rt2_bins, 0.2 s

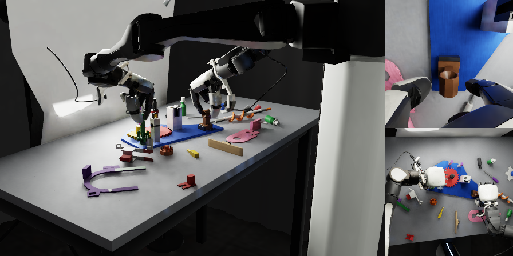R 427 -94 68, 1 1 -100, 99 -14 1, 46, tips -11 -107 81, -11 -36 87, -23 -74 14, -41 -74 7, -58 -73 -5. L 471 163 92, -34 -11 -94, 23 -97 3, 11, tips 14 -89 76, 14 -52 75, 18 -72 14, 35 -73 4, 53 -71 -3. Camera -527 1046 492, 64 -71 -31, -74 -67 0

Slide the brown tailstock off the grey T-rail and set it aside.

0 128 128 124 128 128 128 145 128 128 128 128 128 128 128 128 128 128 128 128 128 128 128 128 128 128 128 128 128 255 128 128 128 128 128 128 128 128 128 128 128 128 128 128 128
